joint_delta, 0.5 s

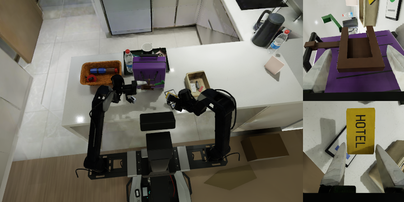R joints 29 114 -29 -42 -8 -42, 362 -161 83, 67 23 -70, 71 -47 52, 45. L joints -18 144 -72 -55 -66 109, 441 35 143, 9 -99 -11, 1 11 -99, 85. Camera -141 27 1065, 46 -3 -89, -10 -100 -2

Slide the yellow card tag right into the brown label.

R558476607219444182455 L500503499493497497433
